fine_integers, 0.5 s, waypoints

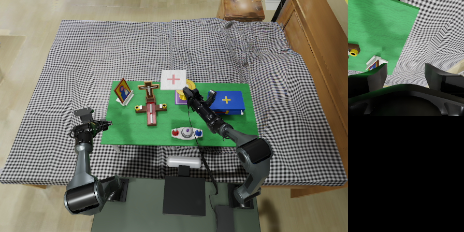R 446 -16 540, 80 60 -3, 1 4 100, 6. L 263 399 461, 50 19 -85, -34 94 1, 65. Camera -138 21 1347, 47 1 -88, 5 -100 2
44552,-1561,53965,8243,17004,16185,637,26286,39875,46054,-4425,25468,1394,6522

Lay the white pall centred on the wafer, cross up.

50694,-6850,50016,8644,17293,15782,0,26279,39877,46046,-4424,25470,1397,6640
